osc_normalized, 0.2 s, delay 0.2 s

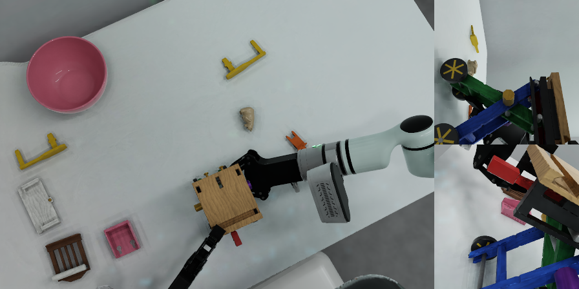R 297 -53 44, 32 85 -43, 84 -5 54, 13. L 217 12 127, 45 -90 0, -1 -1 100, 34. Camera 171 35 949, 21 -11 -97, -47 -88 0

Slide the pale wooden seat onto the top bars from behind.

[0.000, 0.000, 0.000, 0.000, 0.000, 0.000, 0.18, -0.003, -0.001, 0.000, 0.001, -0.002, 0.009, -0.50]
